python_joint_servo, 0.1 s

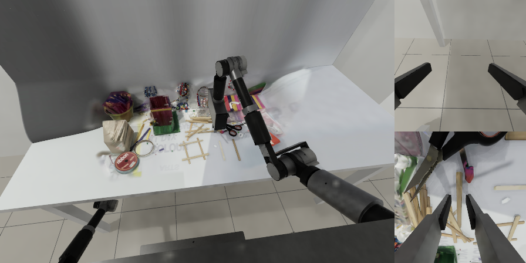R joints 149 -100 -101 -61 5 120 106, 628 -144 25, 1 0 -100, -100 -1 -1, 21. L joints -93 -98 87 -51 27 6 -20, 654 411 -385, 75 0 -66, 0 -100 1, 82. Torso joints 407. Base. Head -7 50. Camera 143 -9 611, 63 -7 -77, -12 -99 0
right.servo_j([2.592, -1.752, -1.769, -1.072, 0.081, 2.096, 1.859])
right.gripper.move(0.021)
left.servo_j([-1.624, -1.705, 1.513, -0.897, 0.478, 0.105, -0.352])
left.gripper.move(0.082)
torso.move(0.407)
base.move(0.000, 0.000, 0.000)
head.move(-0.122, 0.872)

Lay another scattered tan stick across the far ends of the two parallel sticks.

right.servo_j([2.578, -1.753, -1.767, -1.073, 0.077, 2.080, 1.870])
head.move(-0.121, 0.871)
